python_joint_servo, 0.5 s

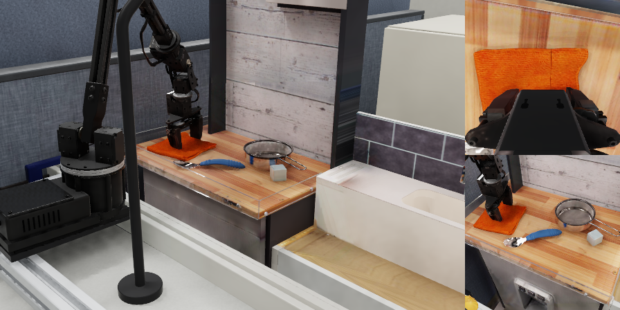R joints 29 20 22 -1 41 -70, 295 157 21, 8 5 -99, 98 16 9, 52. Camera -348 -695 394, 63 69 -36, 74 -67 0
arm.servo_j([0.498, 0.351, 0.385, -0.023, 0.710, -1.225])
arm.gripper.move(0.052)

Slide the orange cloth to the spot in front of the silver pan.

arm.servo_j([0.250, 0.228, 0.641, -0.003, 0.620, -1.369])
